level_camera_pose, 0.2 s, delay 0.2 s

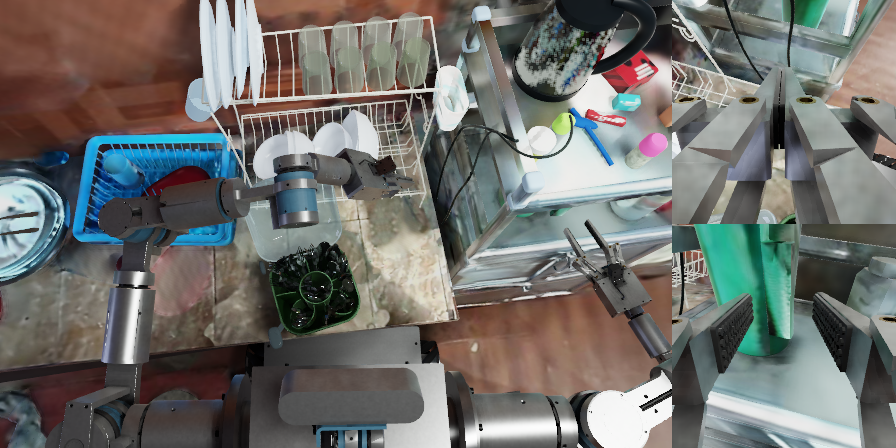R 576 1144 401, -32 17 93, 93 -12 34, 45. L 139 948 435, 59 76 26, 40 0 -91, 0. Camera 1321, -1 94 34, 100 1 0
R644786350468517593593488534045 L535737359559576526540500409000

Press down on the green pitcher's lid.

done
